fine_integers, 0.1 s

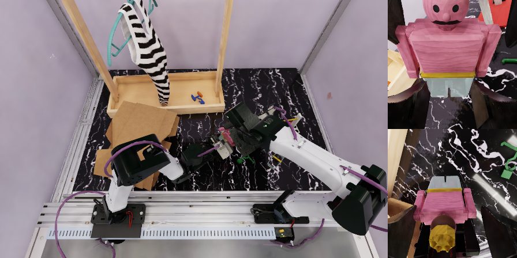R 257 -130 164, 55 -4 -84, -71 -55 -44, 87. L 283 -105 97, 62 -79 -2, -70 -54 -46, 54. Camera -118 7 853, 51 2 -86, 0 -100 -2
25651,-13010,16388,-24551,13453,-7618,8713,28335,-10527,9704,15826,-13180,19653,5435

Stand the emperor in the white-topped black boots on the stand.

25913,-12820,16185,-24518,13302,-7696,8744,28337,-10528,9702,15827,-13180,19654,1391
